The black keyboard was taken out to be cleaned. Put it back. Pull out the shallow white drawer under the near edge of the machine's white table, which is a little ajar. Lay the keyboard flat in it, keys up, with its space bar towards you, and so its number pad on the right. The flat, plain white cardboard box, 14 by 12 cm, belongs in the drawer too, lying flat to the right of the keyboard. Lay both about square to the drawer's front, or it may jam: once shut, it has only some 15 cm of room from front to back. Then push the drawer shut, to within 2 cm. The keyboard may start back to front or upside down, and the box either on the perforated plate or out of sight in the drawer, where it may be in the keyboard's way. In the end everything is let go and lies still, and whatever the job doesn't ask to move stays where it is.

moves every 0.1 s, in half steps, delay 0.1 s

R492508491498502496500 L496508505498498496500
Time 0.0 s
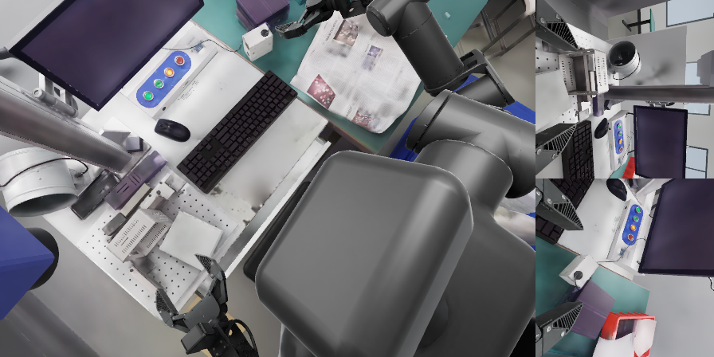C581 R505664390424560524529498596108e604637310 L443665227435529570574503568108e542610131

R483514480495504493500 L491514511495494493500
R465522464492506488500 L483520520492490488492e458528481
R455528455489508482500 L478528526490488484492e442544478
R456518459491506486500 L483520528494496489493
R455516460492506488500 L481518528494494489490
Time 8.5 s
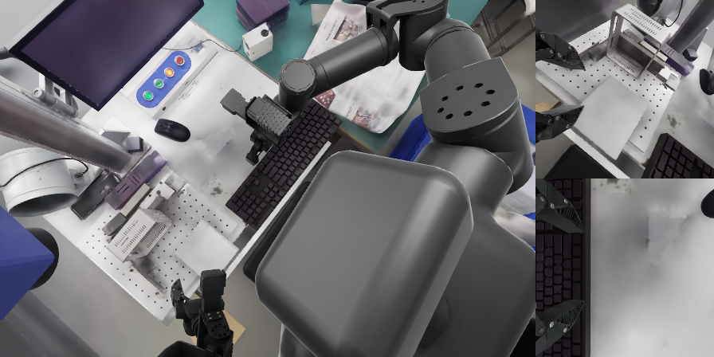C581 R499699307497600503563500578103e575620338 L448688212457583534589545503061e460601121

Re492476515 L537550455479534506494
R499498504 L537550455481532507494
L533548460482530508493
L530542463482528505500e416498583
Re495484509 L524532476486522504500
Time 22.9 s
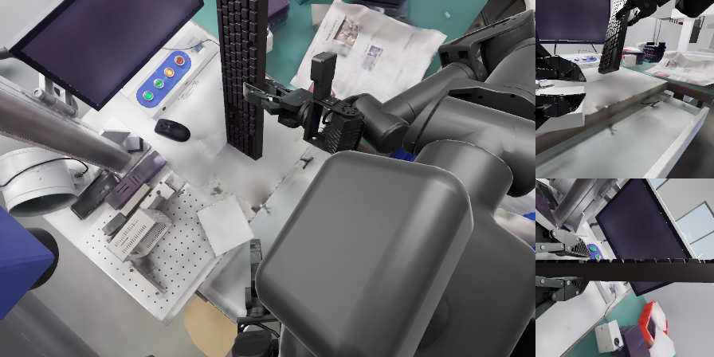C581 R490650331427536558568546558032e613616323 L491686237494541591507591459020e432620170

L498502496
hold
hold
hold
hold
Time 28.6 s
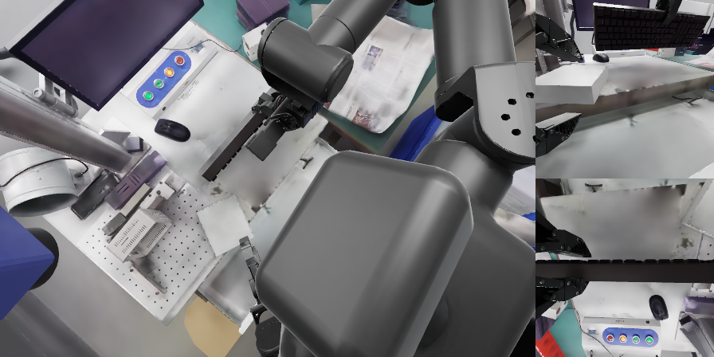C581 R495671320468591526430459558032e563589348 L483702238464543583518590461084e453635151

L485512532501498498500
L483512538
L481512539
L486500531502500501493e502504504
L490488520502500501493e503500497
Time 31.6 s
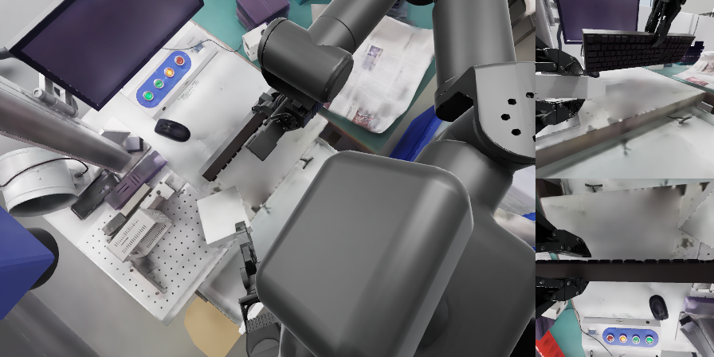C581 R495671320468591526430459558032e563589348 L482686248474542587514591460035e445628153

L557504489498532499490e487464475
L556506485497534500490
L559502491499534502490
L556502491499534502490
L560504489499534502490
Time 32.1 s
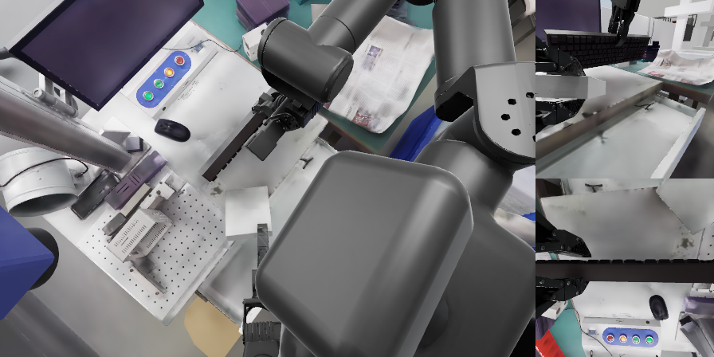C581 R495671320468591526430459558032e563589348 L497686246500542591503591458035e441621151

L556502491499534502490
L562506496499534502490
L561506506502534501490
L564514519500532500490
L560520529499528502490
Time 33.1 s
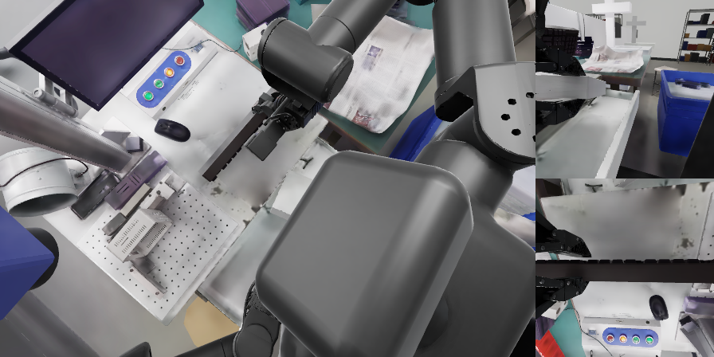C581 R495671320468591526430459558032e563589348 L526691253543542580482591462035e434624171

L555522535499522502490
L547516534502520501490
L543524533500516500490
L546532538500516500490
L535522530501510498490
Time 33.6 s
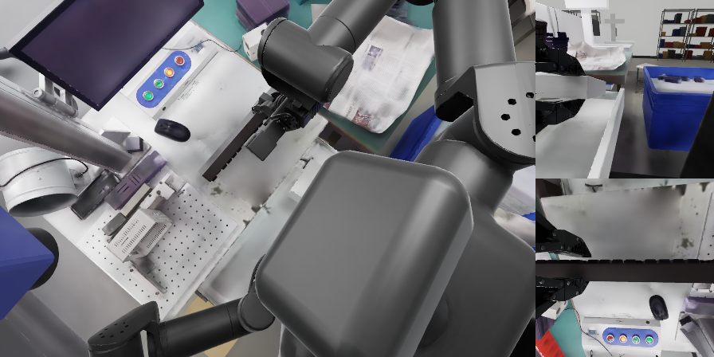C581 R495671320468591526430459558032e563589348 L539698262556543571475590465035e436629188

L529528528e524526524
L532544531500502500490
L535550536
L534550538
L530548532
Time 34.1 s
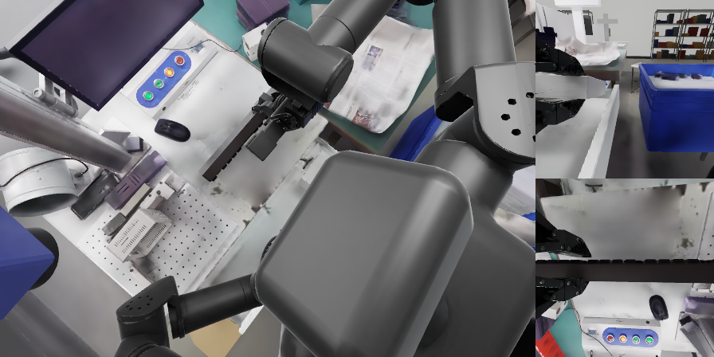C581 R495671320468591526430459558032e563589348 L547707271559542569474591467035e443636197

L527542527
L521532519
L515524513
L509514508497500500514e512512492
L507508504e509510487
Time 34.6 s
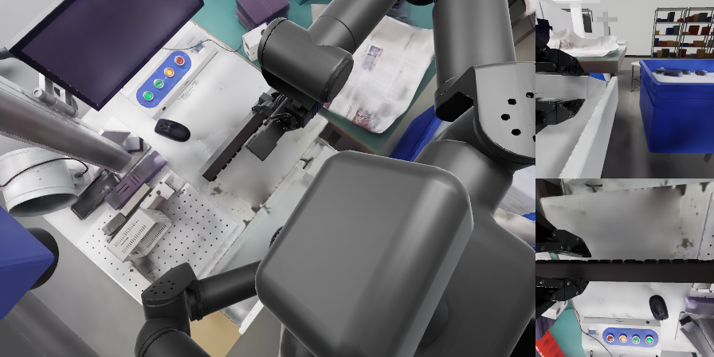C581 R495671320468591526430459558032e563589348 L551715277559542569473591467036e450641202

L503508503493500505514
L502512501488500508507
L505510504484500512516
L505516504477500517514e508502515
L506520505474500520521e514504518
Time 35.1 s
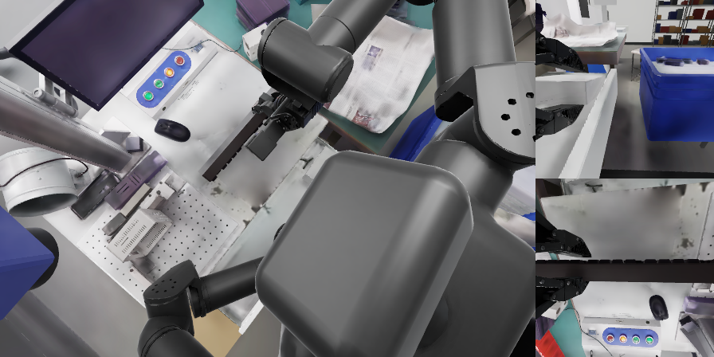C581 R495671320468591526430459558032e563589348 L552719277555554564466584458057e452642203

L506522505474500520515
L504518498478500516514
L498516493484500512508
L491510486492500506505e502508483
L490504484e495508466
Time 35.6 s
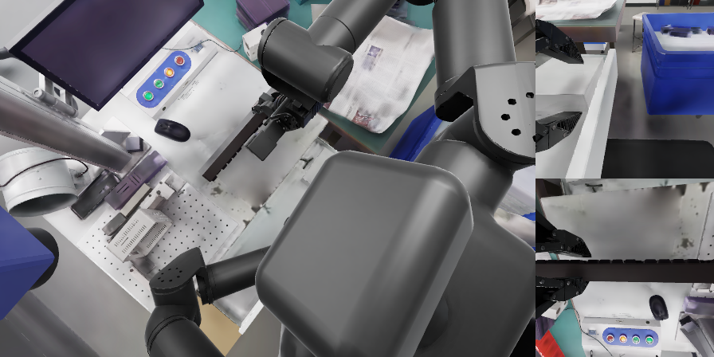C581 R495671320468591526430459558032e563589348 L552724277546572552455569444078e454642209

L490506481
L493502483
L493502483
L490504484
L492504485e497506476
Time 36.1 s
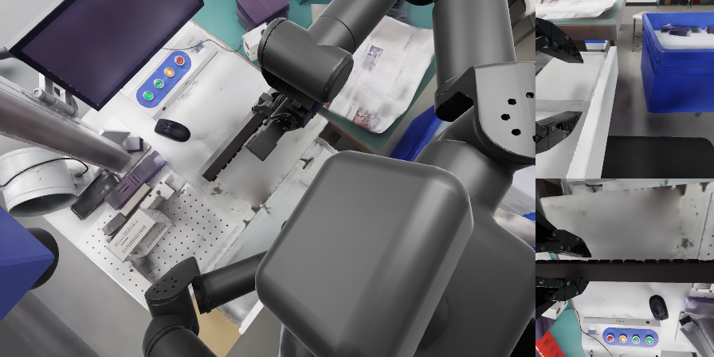C581 R495671320468591526430459558032e563589348 L550723274546572552455569443080e453643203

L493504486e500506473
L495504488
L498504490
L498504493
L500504494
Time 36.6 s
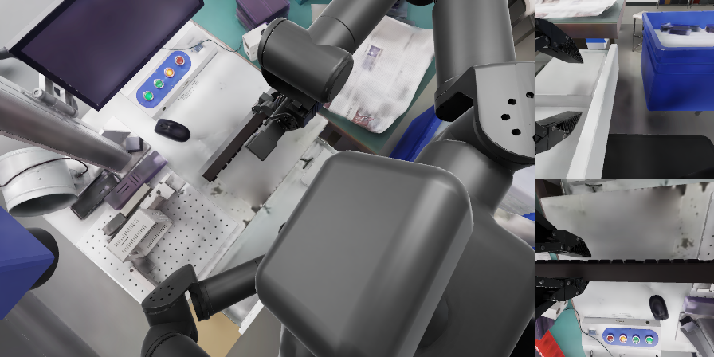C581 R495671320468591526430459558032e563589348 L548724273545572552455569444080e452643199

L500504494
L501504496
L501504496
L501502496
L500502497
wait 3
L494492492
L488484487
L476464476
Re494470500 L467452468
Re493462502 L476466479
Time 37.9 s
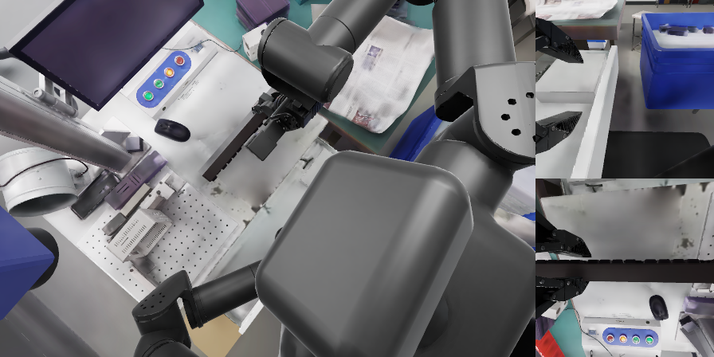C581 R495671320468591526430459558032e563589348 L546720269546573551455569443080e449641197

R499496504 L476466479
L467456471
L470462474
Re493462499 L468470469500496500500
Re491456498 L462470456502492501500
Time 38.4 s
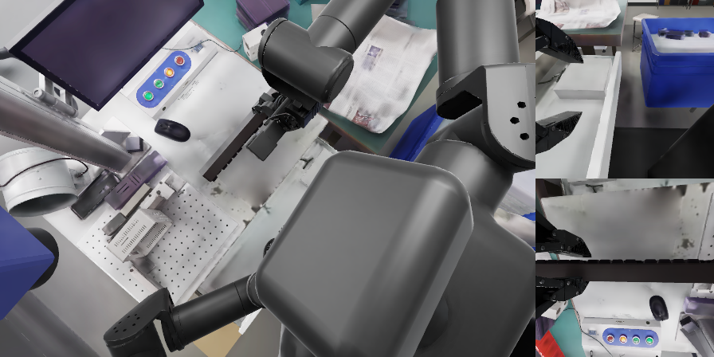C581 R495671320468591526430459558032e563585349 L539711262546573551455569443080e441635189

R500496506 L463474457502492501500
L465482455501490498492
L457486452503486500492
Re493464496 L454490441501484498494
Re491460498 L474492463501490498500
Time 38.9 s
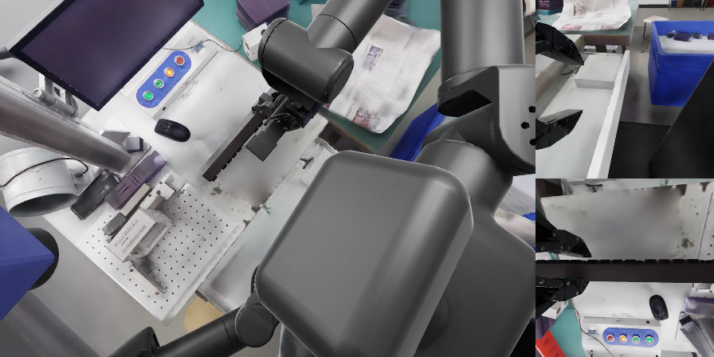C581 R495671320468591526430459558032e562580348 L528705250540572557461570440073e437627172

R502498504 L472494465500490500494
L463488457503486500494
L454490441501484498495
Re493470496 L469494462501490498500
R500502494498500496490e484466494 L468494464502490501494
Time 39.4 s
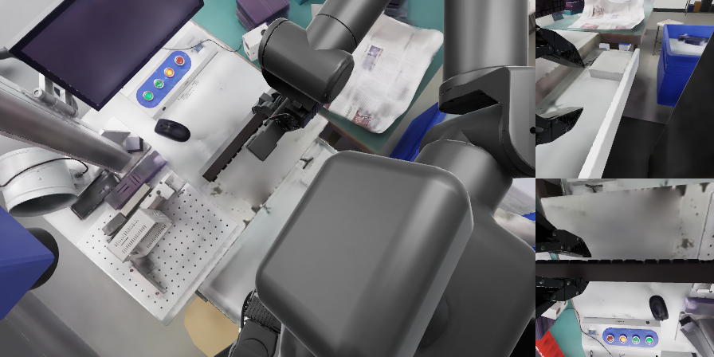C581 R495671320468591526430459558032e561576348 L520703239534571562468571437067e437620156

R501500490497498495490 L462488456504488501494
R498502485495500496490 L455490442501484498500
R496502489 L471494464501490498500
R493504475495500493490e463474491 L469494465502490501494
R493508457491500486490e444470485 L459490456504486501494
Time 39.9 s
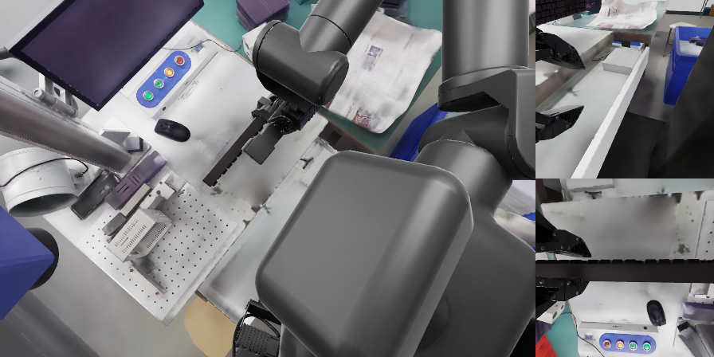C581 R495671316471593523428463559032e556572347 L510701228528569567475572436061e442607140

R491508450488500484490 L452490442503484500495
R493506472492500491490 L466494462500490500500
R492506461491500489490 L468498464500486500495
R495512439485502481490 L465494455503482500495
R491514431483500480490 L464500444500482500500
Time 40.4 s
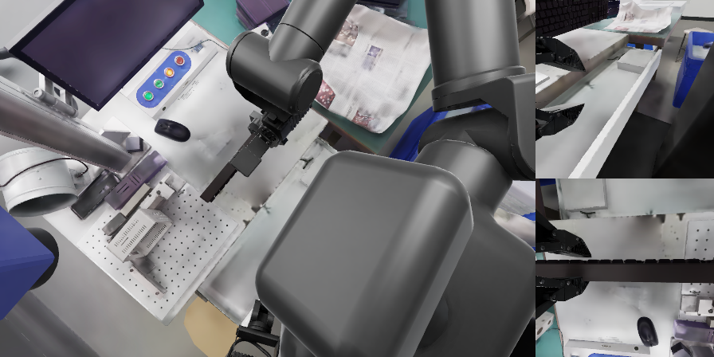C581 R494673307481597516424476561032e546568344 L502699218521567571482574435054e450596127

R489512437485500481490 L476504452499480502495
R491514431483502480490 L482508457497476500500
R492514434485502481490 L493510459497476497500
R492514434485500481490 L498512460496476499500
R494514431484500478490 L505514461497476497500
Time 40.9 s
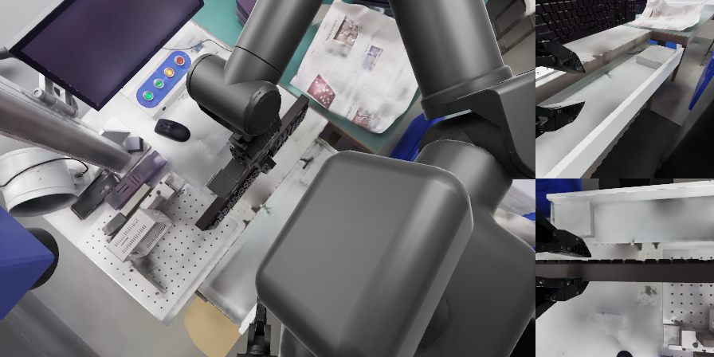C581 R492676289499600501422499563032e530569338 L495700206506568573495573432048e458590121

R493514435484500478490 L510514464497478497500
R493514435484502478490 L512514462495478496495
R493514432483502480490 L513512461495476496495
R496514435485500481490 L508510467497476497500
R497516436486500480490 L511510470498476496500
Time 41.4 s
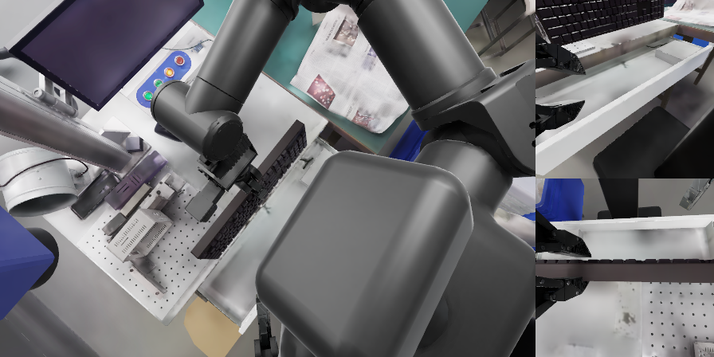C581 R490678271518597486424523561032e517574330 L494704196490571570512571430044e449604130

R497518431484500478490 L505512467497474497500
R497518434485502481490 L504510469498476499500
R506526439486502482490 L504508471498476499495
R513534440489500482490 L501512469497474497495
R518536441489500482490 L500512470498476499500
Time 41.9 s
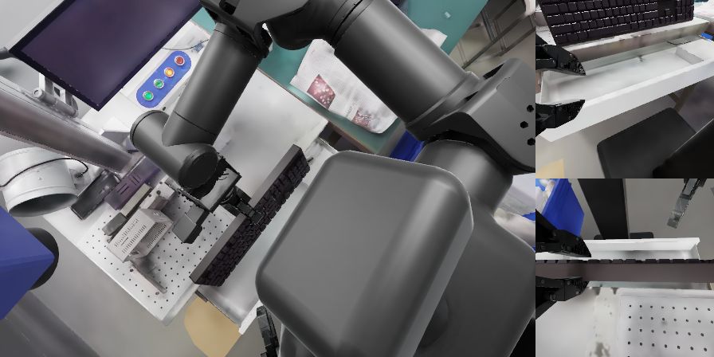C581 R490683253534590473429544556032e507583320 L495707186474573563531568434041e454612130

R524540446491500486490 L500510473498478499500
R528546450492502488490 L501512472497476500500
R534550450491500486490 L500512470497476500500e513522503
R523534467495500490490e498548485 L500508484498486499500e501518508
R524536470495500490490e503558484 L495508485500484500494
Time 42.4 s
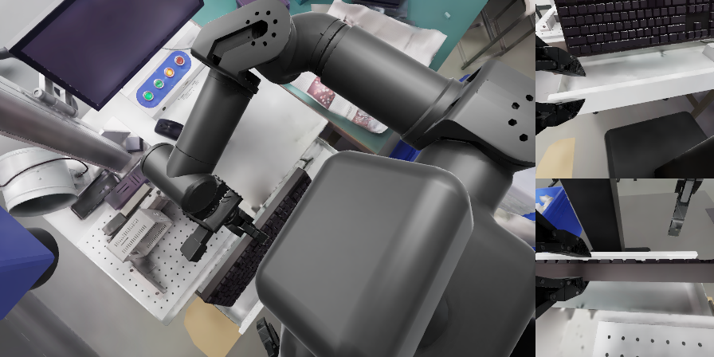C581 R495693240543584466434555552032e503595312 L495710178463575554545566439038e459616128

R524546457489502488490 L495510472500476500494
R531546453489502485490 L499512467498476499500
R530550460486502482490 L498512469497476500500e505518507
R524554460480502480490 L498514466497474500500e502522513
R524552473485500481490e545598465 L496510483500482500500
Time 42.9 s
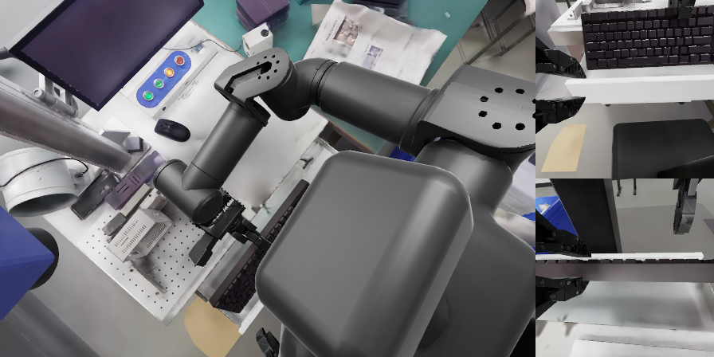C581 R498704234550577460440564548032e508616307 L495713169453577544557564449033e461618128

R524544476488500484490e542580465 L496506489500490500500
R522526474491500489506
R517516483495498493500 Le494510510
R512504489498496499514 Le491512513
R511500491503496503512 L499500507
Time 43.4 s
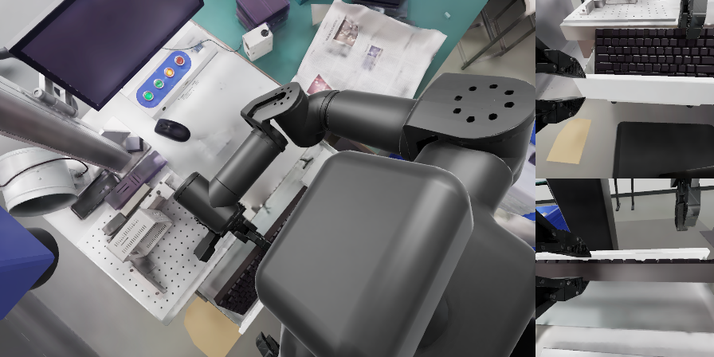C581 R500713231555570455446571545033e516632301 L494714167450577540561563452033e460620130

R511504491509496511528 L499500504
R509510492513496519522
R509514492516496525532
R504520501522496527522
R500530503526496531527
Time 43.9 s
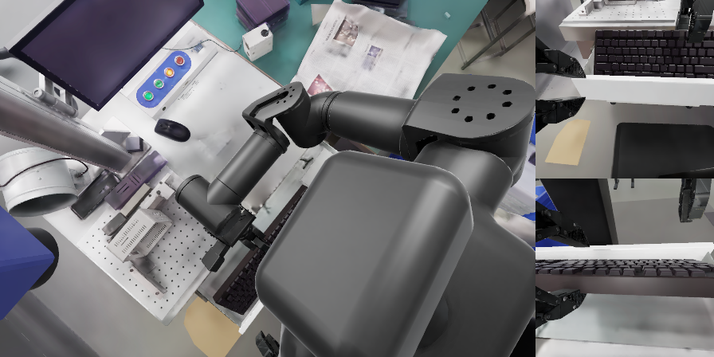C581 R502715230544582464437557552070e517634300 L494714167450577540561564453033e460620131

R503538500526496531518
R510546495523498528520
R518548489521498524513
R516546490515498519511e511514488
R515542492512498513506e502504494
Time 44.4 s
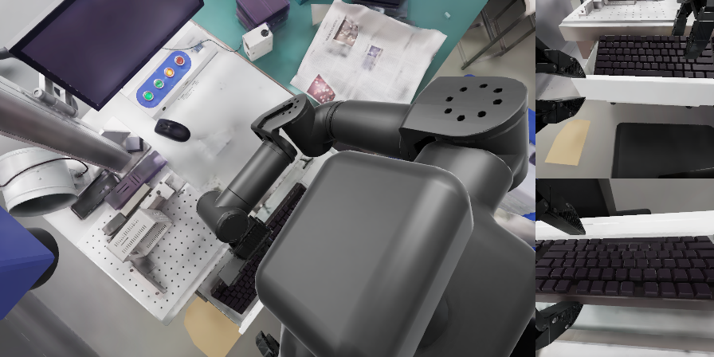C581 R500725230520597483425526561100e521639297 L494714167450577540561564453033e460621131

R511532502509496508500
R511522496503498503500
R510508495
R508498497
R507484498
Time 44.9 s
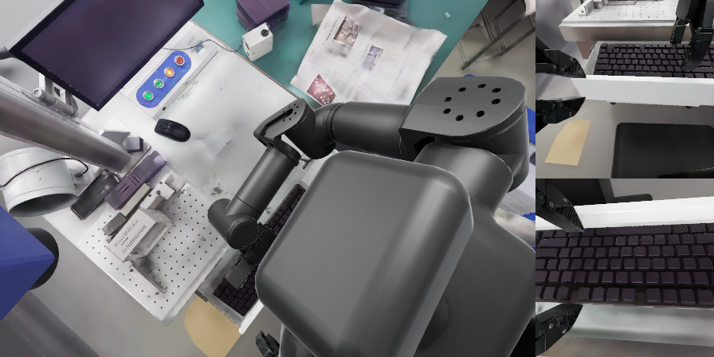C581 R501730231514598488423518562105e522640297 L494714167450577540561564453033e460621131

R504472501
R505460504e476470521
R504452511e467456532
R500444530506498502500
R506440532
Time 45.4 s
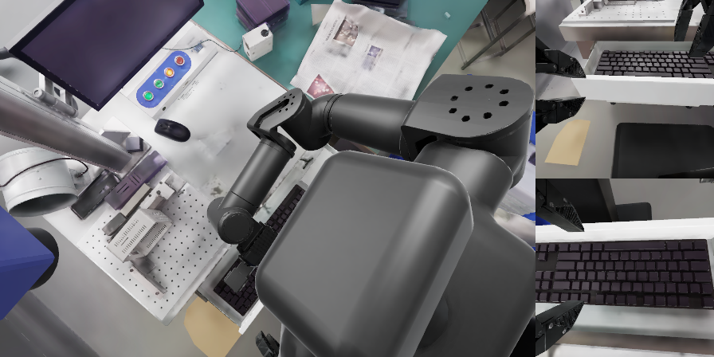C581 R502719231515598487424520561105e519635301 L494714167450577540561564453033e460621131

R506464521
R511472533e480448544
R521462545e485438559
R515464556
R518470556
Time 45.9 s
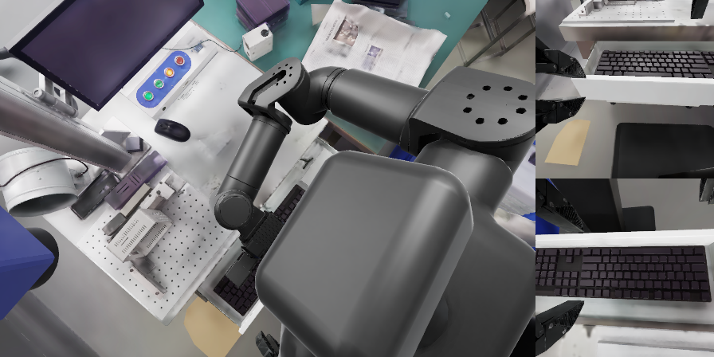C581 R504707238515598487423519561105e516625311 L494714167450577540561564453033e460621131

R525468559
R525466565e518446561
R517480544e505452542
R517480547
R526472555
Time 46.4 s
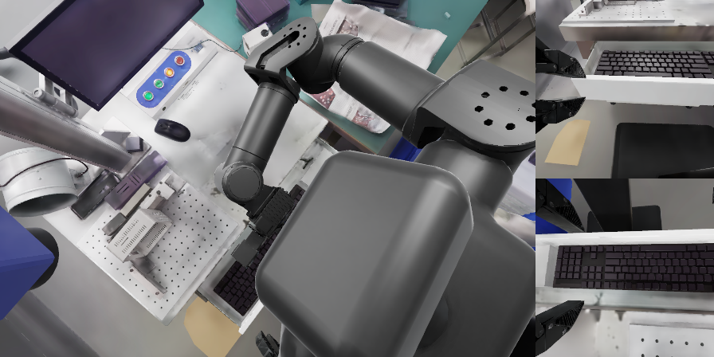C581 R509699249514598488423518561105e520615323 L494714167450577540561564453033e460621131

R528466565
R518478543e516452536
R518482537e513450530
R518480543
R518482543
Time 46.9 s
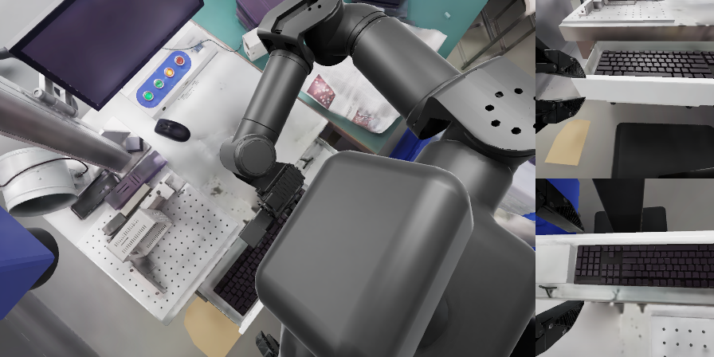C581 R513692260514598488423518561105e526606332 L494714167450577540561564453033e460621131

R515484532
R514488523e511460518
R512492516e504458514
R510494519
R511494518
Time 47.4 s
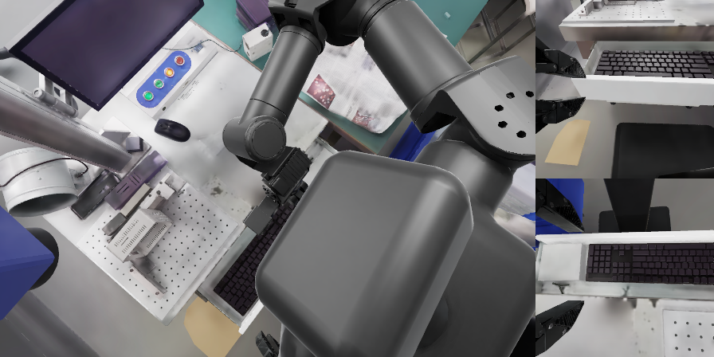C581 R515688266514598488423518561105e530600337 L494714167450577540561564453033e460621131

R511496515
R509496514e503468508
R509494514e503464508
R508496515
R508500509
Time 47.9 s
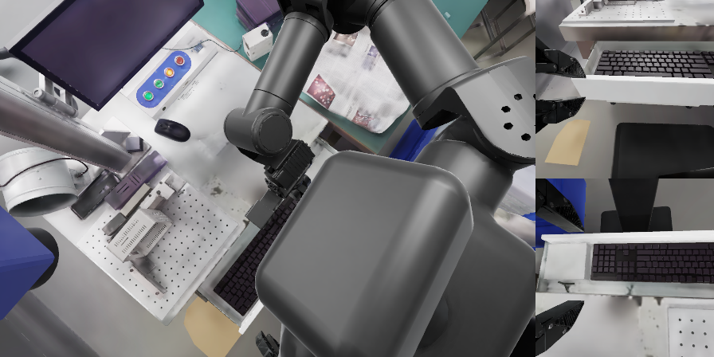C581 R516686269514598489423518561105e532595339 L494714167450577540561564453033e460621131

R507502504
R506504502
R507504501
R507504501
R504502501
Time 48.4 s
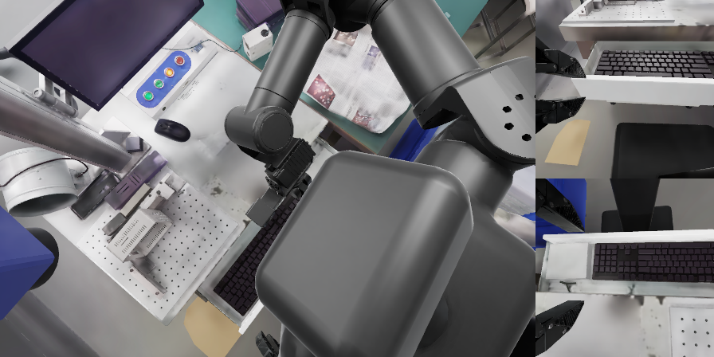C581 R517686270514598489423518561105e532594339 L494714167450577540561564453033e460621131

hold
hold
hold
hold
L499510502
L499522502
